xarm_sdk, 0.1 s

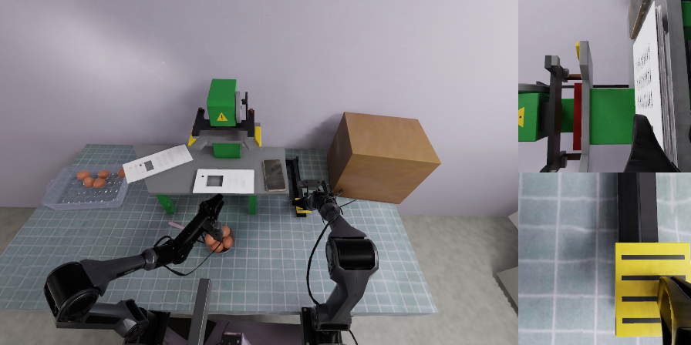R 416 -289 85, 47 1 -88, 2 -100 -1, 0. L 346 56 216, 85 -52 0, 0 1 -100, 33. Camera -69 -65 893, 63 -2 -78, 0 -100 3
right.set_servo_cartesian([416.2, -288.6, 85.3, -179.6, -27.8, 1.0])
right.set_gripper_position(0)
left.set_servo_cartesian([345.6, 55.9, 216.1, -89.9, 0.4, -121.5])
left.set_gripper_position(282)

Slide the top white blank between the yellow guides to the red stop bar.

right.set_servo_cartesian([416.2, -288.6, 85.3, -179.7, -27.7, 1.1])
left.set_servo_cartesian([338.2, 58.8, 217.8, -89.8, 0.2, -121.1])
left.set_gripper_position(285)
